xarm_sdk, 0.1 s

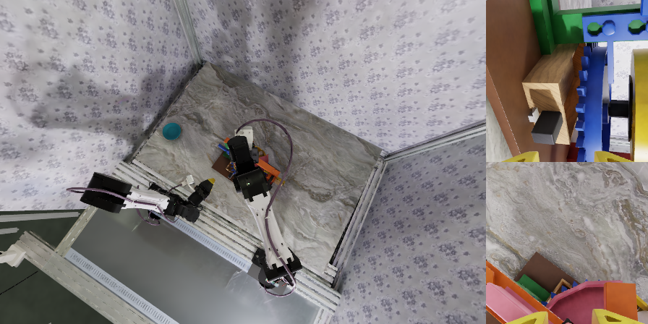R 363 66 265, 59 37 -72, 53 -85 -1, 19. L 189 132 78, 96 -17 -24, 22 -13 97, 24. Camera 168 -44 942, 20 11 -97, 50 -87 0
right.set_servo_cartesian([362.7, 66.0, 265.3, -179.5, -44.3, 31.5])
right.set_gripper_position(173)
left.set_servo_cartesian([189.0, 132.0, 77.5, 104.0, -5.0, 79.0])
left.set_gripper_position(216)

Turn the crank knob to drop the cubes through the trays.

right.set_servo_cartesian([369.9, 62.0, 265.2, -179.7, -44.3, 31.4])
right.set_gripper_position(151)
left.set_servo_cartesian([189.0, 132.1, 77.4, 103.9, -5.0, 79.1])
left.set_gripper_position(209)
